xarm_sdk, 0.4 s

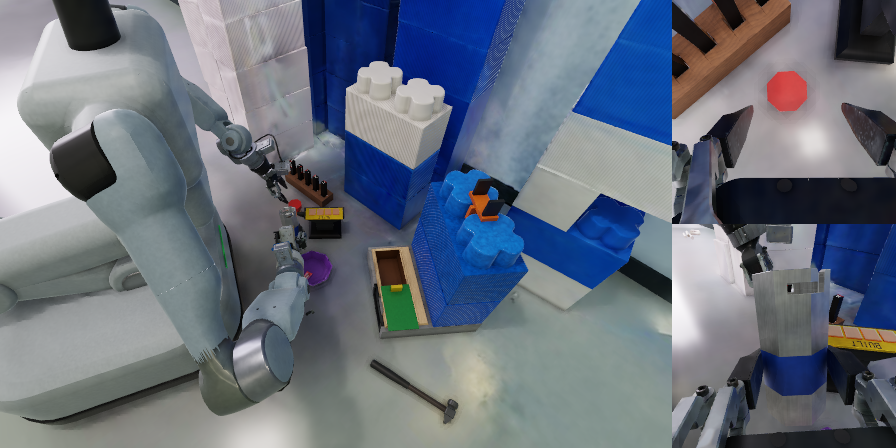R 253 33 160, 24 91 -33, 97 -22 11, 52. L 284 240 97, 41 -11 -91, -22 -97 2, 78. Camera 160 -642 1022, 21 58 -79, 94 -35 0
right.set_servo_cartesian([252.5, 33.3, 160.5, 161.3, -69.8, 94.9])
right.set_gripper_position(436)
left.set_servo_cartesian([284.1, 240.2, 97.2, 178.9, -25.1, -12.4])
left.set_gripper_position(652)

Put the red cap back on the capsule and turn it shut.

right.set_servo_cartesian([252.5, 33.3, 160.6, 161.3, -69.8, 95.0])
right.set_gripper_position(97)
left.set_servo_cartesian([284.8, 246.2, 84.6, 179.6, -24.9, -12.3])
left.set_gripper_position(654)
